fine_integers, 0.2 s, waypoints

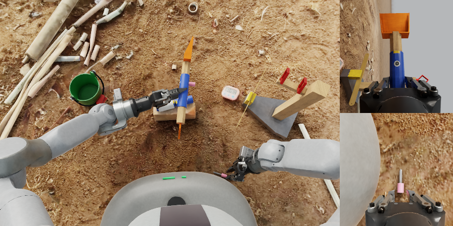R 206 -213 28, -16 35 -92, 91 -32 -27, 26. L 483 -29 291, 30 -95 0, 0 0 100, 32. Camera 148 25 1255, 26 0 -97, -2 -100 0
20624,-21299,2777,-22809,-15447,-926,2551,48348,-2892,29139,15561,2426,2433,3184

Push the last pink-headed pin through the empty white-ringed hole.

20757,-20827,2271,-22807,-15423,-993,2530,48343,-2893,29139,15565,2418,2442,0
